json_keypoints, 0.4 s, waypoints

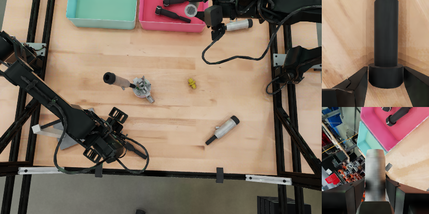R 130 -100 219, 29 81 -51, -62 -24 -75, 30. L -249 143 21, -2 -20 -98, -86 51 -8, 34. Camera -309 -16 884, 20 0 -98, 4 -100 0
{"right": {"points": [94.4, -197.3, 279.7, 145.2, -93.9, 237.7, 114.3, -105.9, 200.5]}, "left": {"points": [-246.5, 167.3, 138.8, -272.3, 156.8, 19.0, -226.2, 129.5, 23.5]}}

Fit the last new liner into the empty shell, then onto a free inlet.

{"right": {"points": [94.5, -197.3, 279.1, 136.0, -97.6, 225.8, 123.6, -102.4, 210.9]}, "left": {"points": [-245.9, 167.9, 181.9, -257.8, 149.6, 63.5, -240.7, 139.4, 65.0]}}
